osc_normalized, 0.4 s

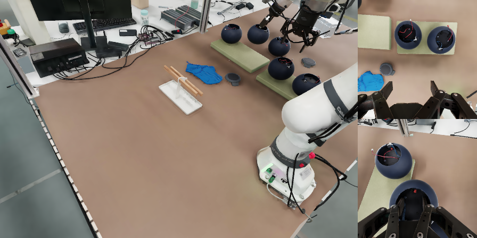R 624 -137 152, 32 11 -94, 21 -98 -4, 50. L 290 165 286, 0 0 -100, -100 -9 0, 88. Camera -35 1135 764, 46 -46 -76, -63 -77 9

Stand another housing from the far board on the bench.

[0.184, -0.509, -0.145, 0.039, 0.001, -0.001, -0.56, 0.000, 0.000, 0.000, 0.000, 0.000, 0.000, -1.00]
